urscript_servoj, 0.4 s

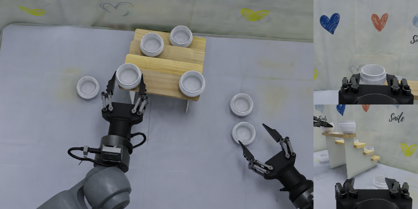R joints 85 -63 -128 92 24 12 -52, 389 -303 97, 77 58 -26, 60 -80 0, 76. L joints 59 -71 19 -113 -23 20 -52, 490 9 215, 97 -7 -24, -7 -100 0, 62. Camera 118 -74 1355, 26 1 -97, 5 -100 0
servoj([1.4807, -1.0929, -2.2311, 1.6017, 0.4231, 0.2035, -0.9077]) # right
rq_move(38) # right
servoj([1.0352, -1.2474, 0.3347, -1.9639, -0.3969, 0.3573, -0.9079]) # left
rq_move(78) # left

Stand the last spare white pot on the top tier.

rq_move(37) # right
servoj([1.0260, -1.2436, 0.3401, -1.9635, -0.4072, 0.3572, -0.9145]) # left
rq_move(49) # left
